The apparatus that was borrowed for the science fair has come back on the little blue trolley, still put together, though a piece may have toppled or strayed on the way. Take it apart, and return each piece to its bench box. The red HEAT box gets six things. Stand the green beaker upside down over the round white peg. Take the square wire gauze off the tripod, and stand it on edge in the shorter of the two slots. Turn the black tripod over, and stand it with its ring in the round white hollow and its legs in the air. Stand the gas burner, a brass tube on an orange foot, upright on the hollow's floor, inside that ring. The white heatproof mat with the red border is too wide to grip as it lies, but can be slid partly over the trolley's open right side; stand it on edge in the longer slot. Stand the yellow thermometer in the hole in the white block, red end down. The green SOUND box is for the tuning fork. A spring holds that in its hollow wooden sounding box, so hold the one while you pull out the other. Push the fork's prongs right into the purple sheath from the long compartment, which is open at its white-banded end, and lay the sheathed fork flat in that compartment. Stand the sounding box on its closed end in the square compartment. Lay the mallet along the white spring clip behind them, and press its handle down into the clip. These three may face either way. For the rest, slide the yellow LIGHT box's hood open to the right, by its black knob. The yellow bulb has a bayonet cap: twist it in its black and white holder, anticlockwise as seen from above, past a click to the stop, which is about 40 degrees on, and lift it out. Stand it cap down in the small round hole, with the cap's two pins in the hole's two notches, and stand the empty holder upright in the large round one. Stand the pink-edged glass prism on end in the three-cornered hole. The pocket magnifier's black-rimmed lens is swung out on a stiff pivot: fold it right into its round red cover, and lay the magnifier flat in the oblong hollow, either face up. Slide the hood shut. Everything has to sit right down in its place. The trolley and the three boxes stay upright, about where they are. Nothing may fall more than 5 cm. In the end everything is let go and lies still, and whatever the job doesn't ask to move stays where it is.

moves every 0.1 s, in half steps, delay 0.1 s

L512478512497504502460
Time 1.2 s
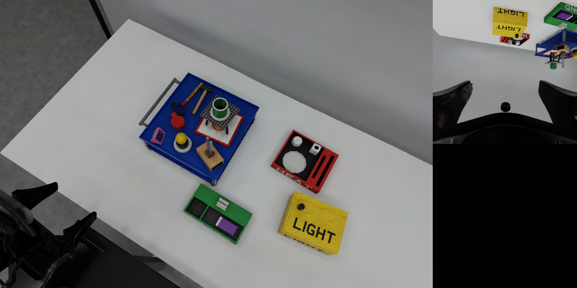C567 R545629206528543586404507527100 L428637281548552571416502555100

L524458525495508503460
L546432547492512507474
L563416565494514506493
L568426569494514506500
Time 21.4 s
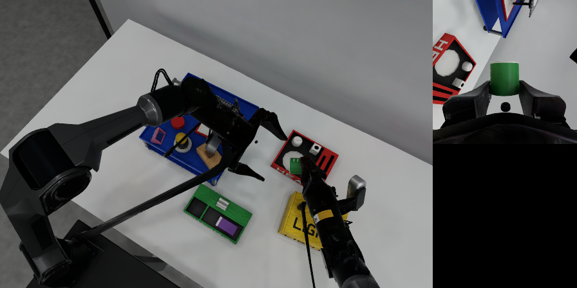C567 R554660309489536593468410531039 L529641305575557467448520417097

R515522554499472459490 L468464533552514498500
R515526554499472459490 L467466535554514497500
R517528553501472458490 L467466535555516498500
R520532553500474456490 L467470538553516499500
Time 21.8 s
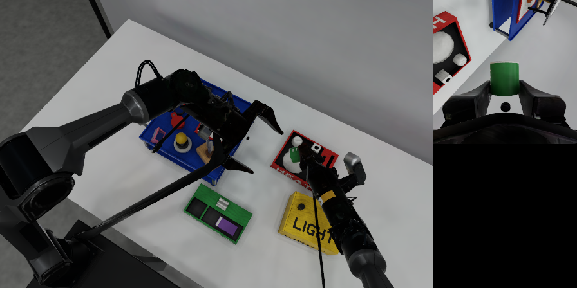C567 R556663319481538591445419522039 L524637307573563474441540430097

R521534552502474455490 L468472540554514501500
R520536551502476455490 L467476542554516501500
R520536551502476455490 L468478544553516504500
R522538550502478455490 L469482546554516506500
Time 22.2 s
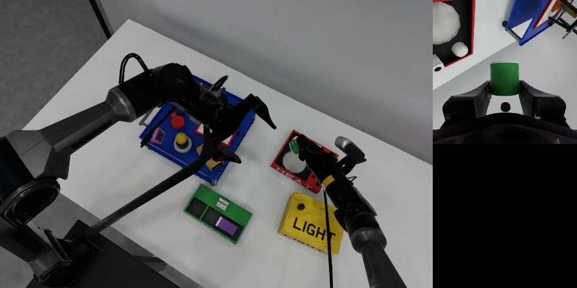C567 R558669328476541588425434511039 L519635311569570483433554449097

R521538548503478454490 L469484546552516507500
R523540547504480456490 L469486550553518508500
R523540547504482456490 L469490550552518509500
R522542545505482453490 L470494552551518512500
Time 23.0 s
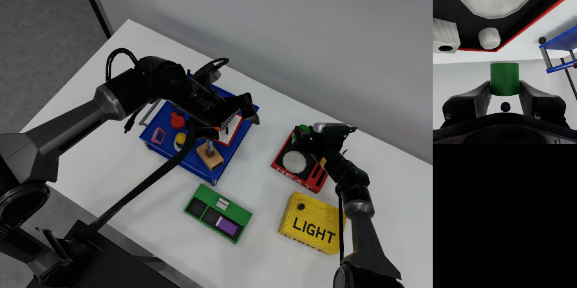C567 R563685344475548584404475485039 L509638321556582503418557493097

R509516511501498486490 L473514557544524520500
R506498506500500493490 L476522558543524521500
R506488506 L478530557540526525500
R505490504 L478536557537526527500
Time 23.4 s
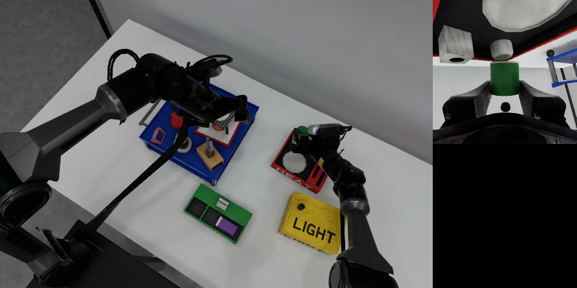C567 R564689345476549584403483482039 L504642328547587513412545516097

R502492503 L478540554535528528500
R502492503 L480542553532530528500
R504492502 L484544551530530529500
R504492502 L491528540523520519500
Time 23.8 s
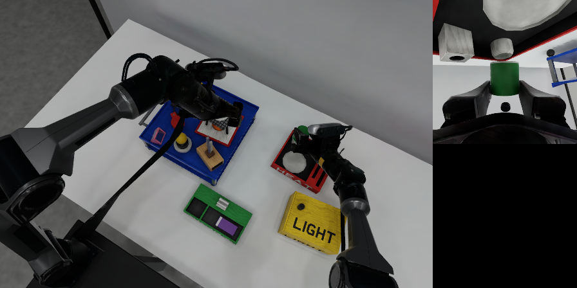C567 R564689345476549584403483482039 L500650334535592519411527536097

R501492502 L493524536521518516500
R501492502 L496522533520518514500
R501494502 L497522530518520515500
R500496500 L497520527515518514500
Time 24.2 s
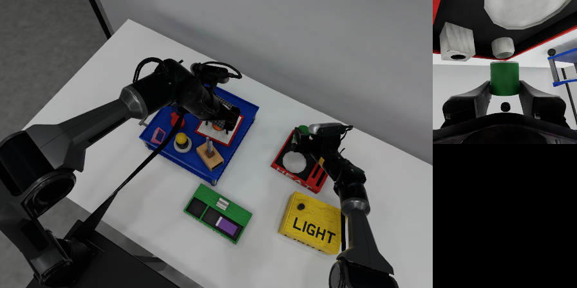C567 R564689345476549584403483482039 L498655338528593523413515546097

L500516523513514511500
L500510521512512509500
L502508520511512507500
L502508520511512507500
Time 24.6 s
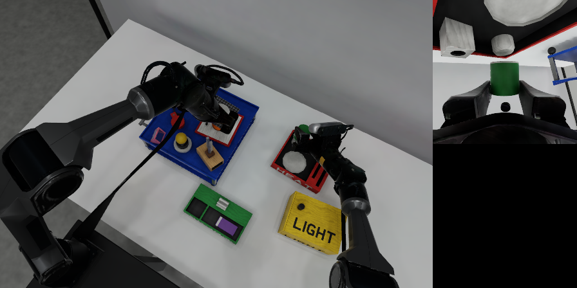C567 R564688346476549584403484482039 L496659339523594524415507552097

L503508521511512507500
L503508521511510507500
L504502519511508503500
L505496516510506501500
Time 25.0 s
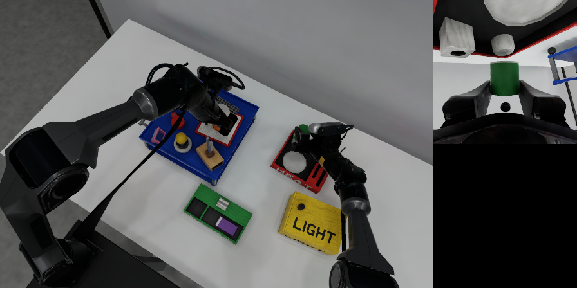C567 R564688346476549584403484482039 L495662340520595525417502556097

L506494515509504499500
L505494513506504499500
L506494510506504499500
L506494510506504499500
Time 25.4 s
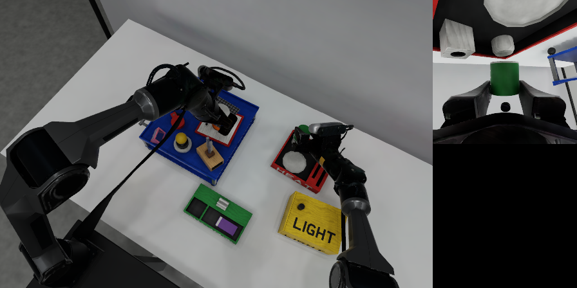C567 R564688345476549584403483482039 L496662341520595526418501557097

L506496510
L504496507
L503498505
hold
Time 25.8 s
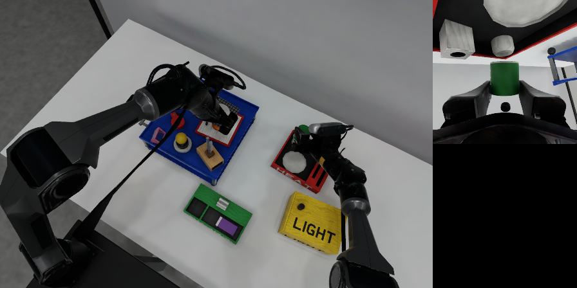C567 R564688345476549584403483483039 L496662342520594528419500558097

hold
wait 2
R503504501501502502490
R505508501
R505512501
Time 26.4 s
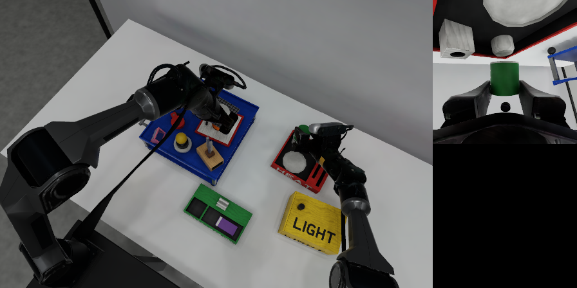C567 R564688346477548584403483483039 L496662342521594528419500558097

R503516501
R501520502
R501520502
R501518502
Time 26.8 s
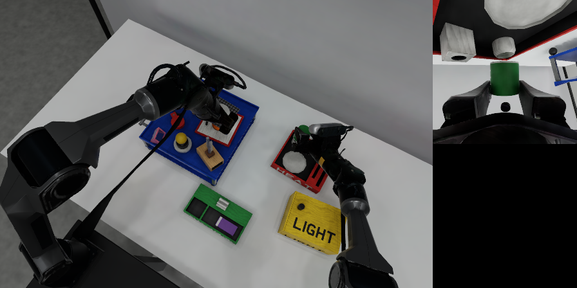C567 R565689346477549584403483484039 L496662342521594528419500558097

R501516502
R498508501
R496502500
R493502495
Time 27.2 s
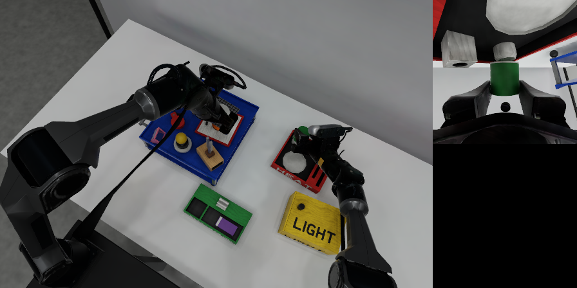C567 R565691346477548584403483484039 L496662342521594528419500558097

R491504492
R493502492
R493500495503500498490
R496498498507500496490
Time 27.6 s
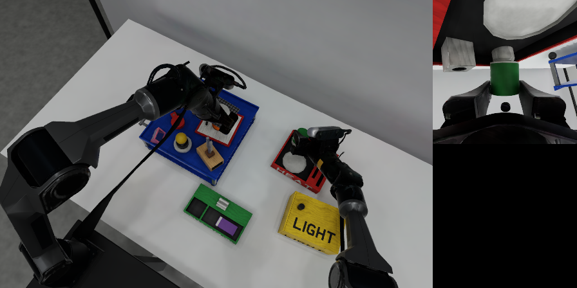C567 R564691344478549584403483484039 L496662342521594528419500558097

R496498498509500495490
R496498498509500495490
R495498499510498494490
R490496499510496494490
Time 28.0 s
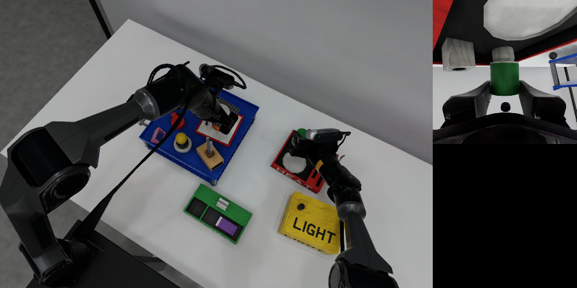C567 R564691344480546587402486484039 L496662342521594528419500558097

R490496499510496494490
R489496497513496495490
R490496499513496495490
R490496499513496495490
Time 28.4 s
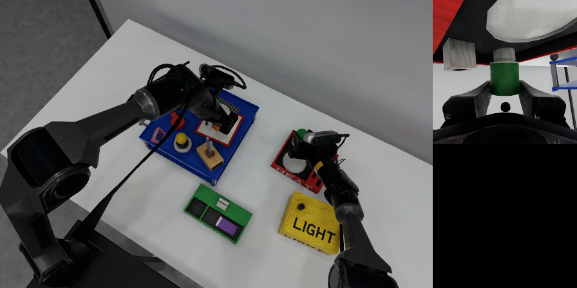C567 R564692343481542589402491484039 L496662342521594528419500558097

R490502499513498495490
R491506496511498496490
R491512496510498494490
R491518496509498495490
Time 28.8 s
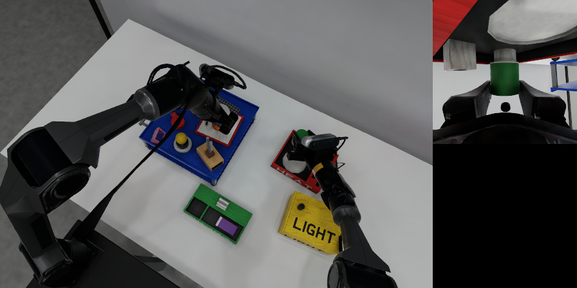C567 R564692343483538591401495484039 L496662342521594528419500558097

R491516496507496496490
R493510500506496499490
R495502503
R493500504
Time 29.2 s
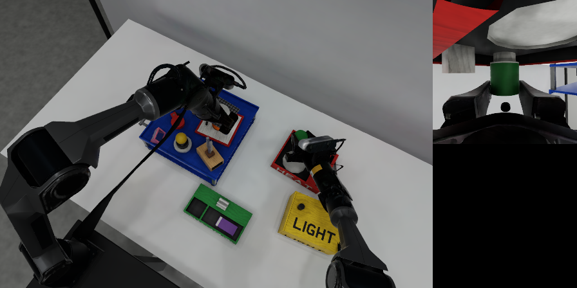C567 R563693343484536592401499483039 L496662342521594528419500558097

R493504504
R493510504
R495512503
R495516503
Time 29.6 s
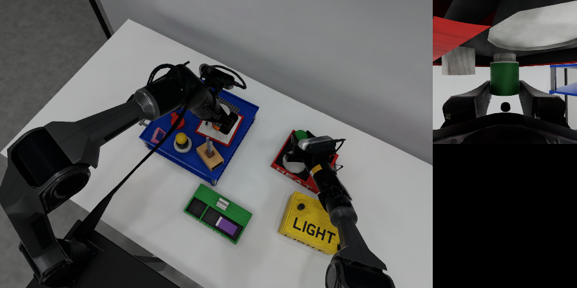C567 R563693343484536592401499483039 L496662342521594528419500558097

R493514504
R493510504
R495510503504498500490
R498510501501498497490
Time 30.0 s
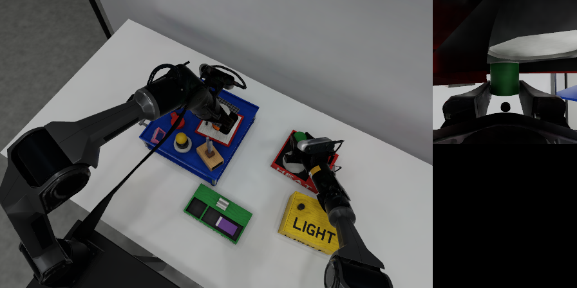C567 R563696343484536592401499483039 L496662342521594528419500558097

R498510501
R497510502
R497510502
R496510500
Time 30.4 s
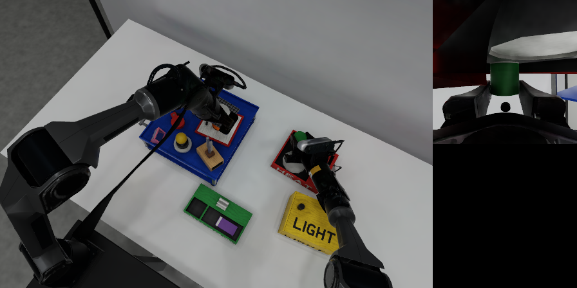C567 R563696343484536592401500483039 L496662342521594528419500558097

R496510500
R497510499
R497510499
R497510499
R500500500
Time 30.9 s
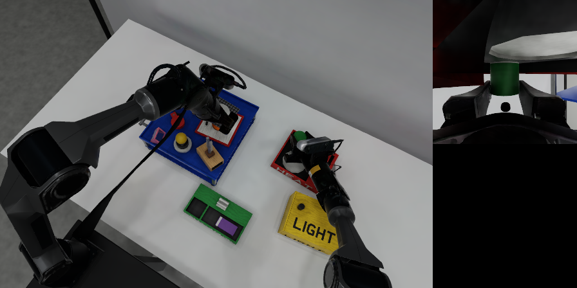C567 R563696344484535592402500482039 L496662342521594528419500558097

hold
hold
hold
hold
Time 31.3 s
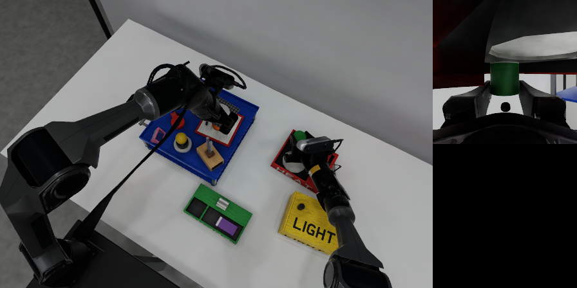C567 R563696344483535592402501482039 L496662342521594528419500558097

R502500499500502500514 L505520504500496500500
R502500499500502500510 L509540511500494500500
R505492485502500499507 L508548514498494501500
R510484473 L503544512
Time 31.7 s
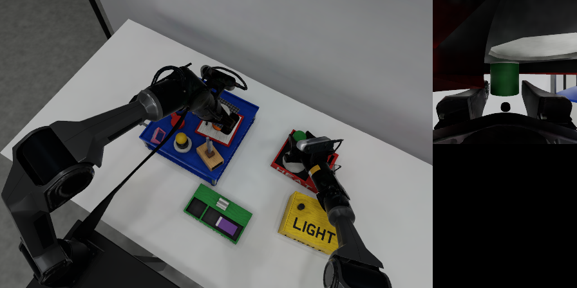C567 R563696343483536592402500482049 L497665343520594528418500558097

R512476472 L499530510
R515470475 L498514508
R513468479505502501500 L497504506
R511466482507502500500 L496500505502500499500
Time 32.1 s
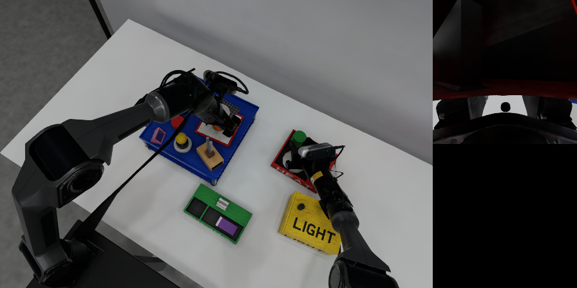C567 R564697338483538591402500482049 L498670344520594528418500558097

R508466486507502500500 L499498505
R507466489507502500500 L499498505
R508470491507502500500 L497500502
R505476497505500501500 L497500502
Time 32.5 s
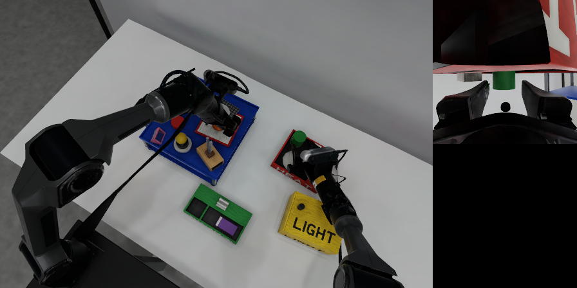C567 R564695335483538591402500482049 L499669344520594528418500558097

R501482502 L497498502
R500482504 L497500502
R500482504 L497500502
R500480504 L497500502
R499480505
R500480504
R500482504
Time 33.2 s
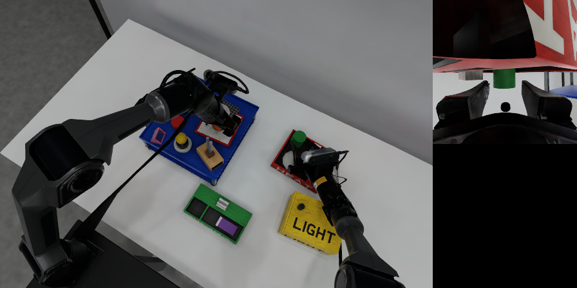C567 R564695335483537591402499482049 L499669344520594528418500558097

R500484504
R501488502
R501492502
hold
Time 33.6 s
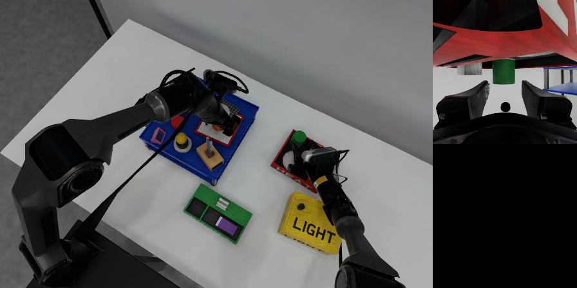C567 R564693335483536592402499482049 L498669345520594528418500558097

hold
hold
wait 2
L500498500500500500460
L500498500500500500460
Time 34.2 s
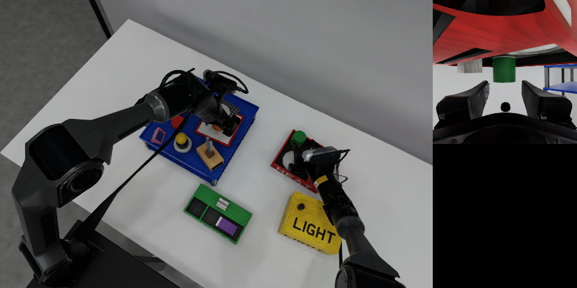C567 R564693335483535592402499482049 L498670345520594528418500557090

L500498500500500500460
L500498500500500500460
L500498500500500500460
L500498500500500500460
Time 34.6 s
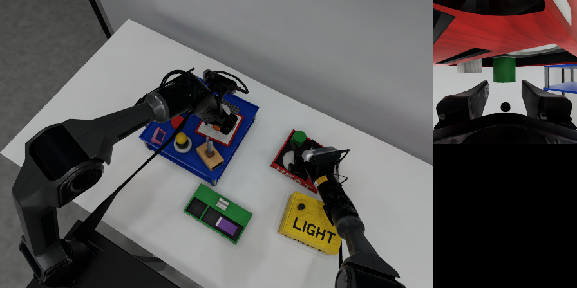C567 R564693335483535592402499482049 L498670345520594528418500557079

hold
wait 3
R487490486500494488470 L500470496499504498490
R476476475501486478470 L500440488500506496490
R477476476502486480483 L500440488500506496490
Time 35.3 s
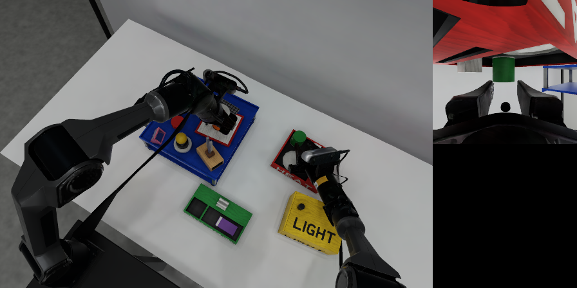C567 R564692334483536592402502481028 L498668344520594528419500558079

R470470476504482479500 L501432478500510493490
R464470470505480476500 L499430466500516493490
R463474468505480476500 L498436462500518493490
R459472466505478474500 L498436453502524492490
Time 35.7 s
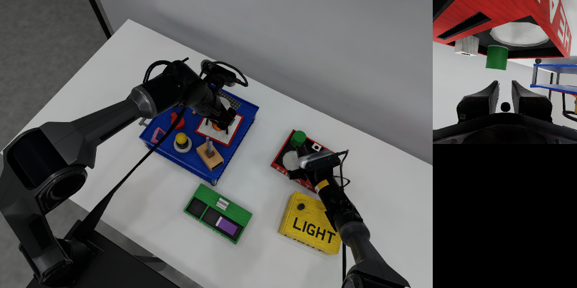C567 R561687329480537591405514473019 L498656342525593529422502563079

R457470462507476473500 L498436445504530491490
R459474466506478475500 L499446447504528491490
R455472462509474472500 L501446439503534489490
R450468453510472469500 L502448432505538488490
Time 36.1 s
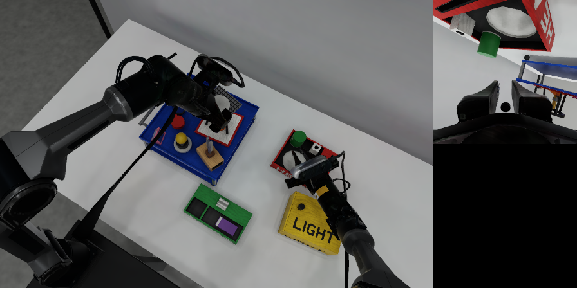C567 R556682324475536590411528464019 L496646336534590528432503573079

R443466445512468465500 L500456421505544488490
R442464444512468465500 L502462416505546488490
R442466444514466464500 L505478416503548489490
R441468442515466466500 L509488416503548489490
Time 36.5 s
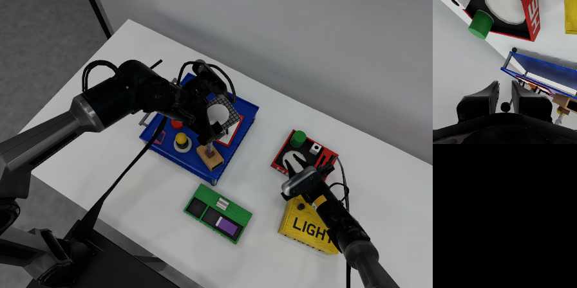C567 R549676315467536587424546453019 L495638325545587521451504587079

R441470442515466466500 L512504417501548490490
R440472440518468467500 L513514419499548491490
R441472442519468468500 L515530422498548492490
R442474441519466468500 L517540423496548493490
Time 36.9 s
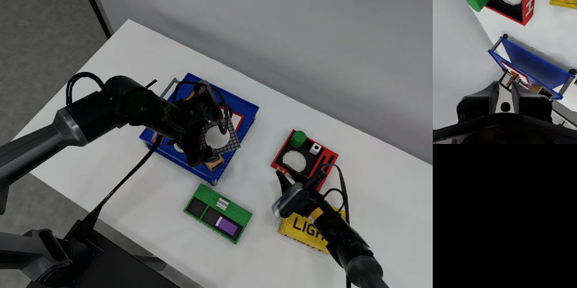C567 R540670306459535584444563447019 L495639312552585507476506597079

R444476444518468471500 L518552427494544494490
R448480447518470471500 L517558430493542495490
R460486459513476479500 L515550447491532496490
R462488462512478481500 L514560448488528500490
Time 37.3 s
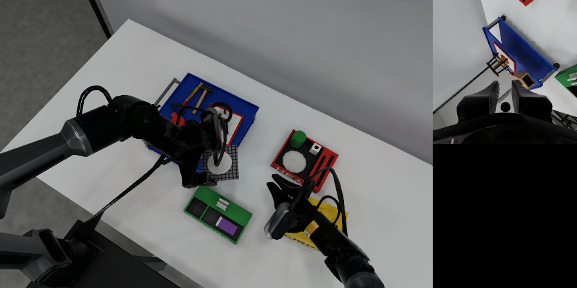C567 R533665298451534581464577447019 L497646301554584492501509600079

R463488461513478483500 L513568446487528501490
R463488461513478483500 L510572446487528501490
R457488453517474478500 L508570449487526501490
R451486448521472476500 L507566452487522501490
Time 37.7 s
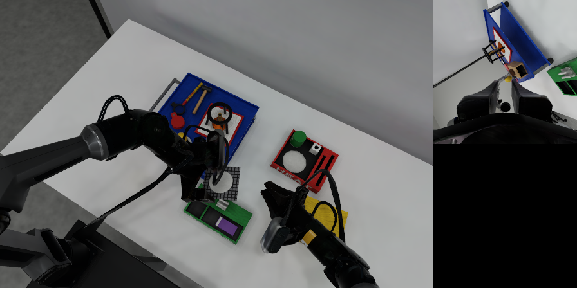C567 R529662292446532578478584450019 L498656294552583479516514598079

R449484444523468475500 L506546466488514500490
R450484446523468475500 L506526478491506501490
R463490461515478482500 L506512487
R468492465514480485500 L506508490
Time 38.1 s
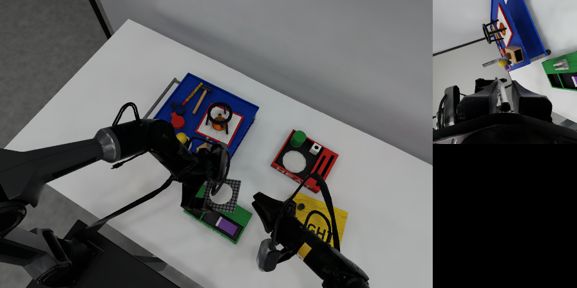C567 R522658285439530573497592460019 L498662290550582472524518595079

R471494466514482487500 L506508490
R471496466512482488500 L504508491
R474496471510484489500 L503508494
R477498476508486491500 L501504495
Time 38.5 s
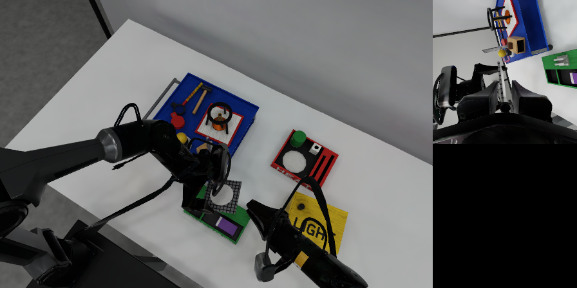C567 R518656280435529570507594468019 L498662289550582471524519595079

R481500479508488493500 L501504497
R481500479506488494500
R481500479506488494500
R481500479506488494500
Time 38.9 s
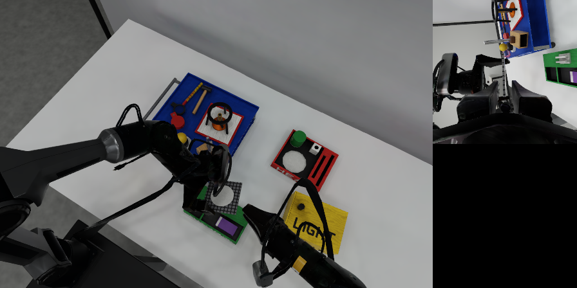C567 R516655278433528568513596474019 L499663289550582470523520595079

R484502481504490495500
R487504486501492497500
R491506492
R493506492
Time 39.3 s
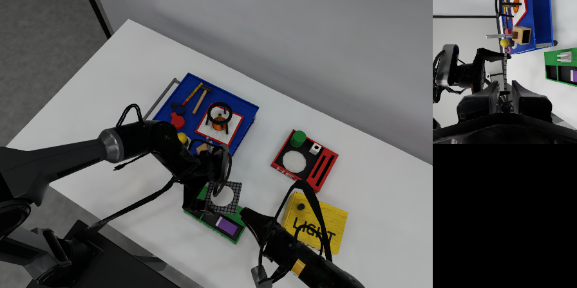C567 R515655276431528567517596477019 L498663289550582470524520595079

R493504492
R494504494
R495504496
R496504498
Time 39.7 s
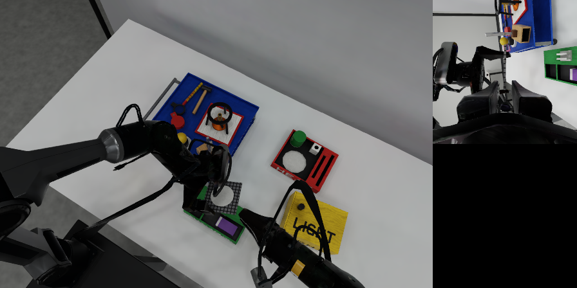C567 R514655276430528566517596478019 L498663289550582470524520595079

R497504499
hold
hold
hold
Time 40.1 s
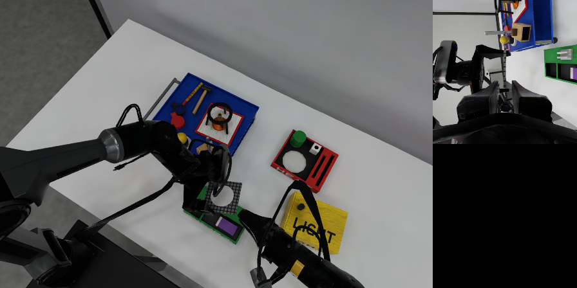C567 R514655276430528565517596477019 L498663289550582470524520595079

R489508513497504502500
R482512524495506503500
R481514534492508502500
R491510533494510501500
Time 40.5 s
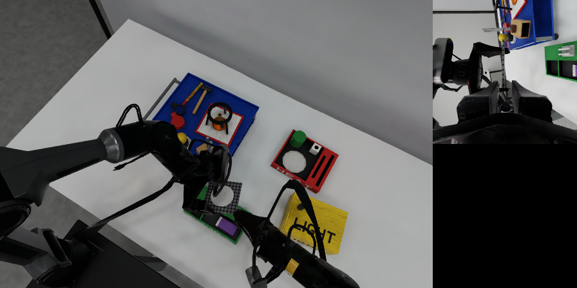C567 R511656276429529564516596475019 L498663289550582470524520595079

R494508529497508499500
R494508525
R494506525
R495504524503504498500
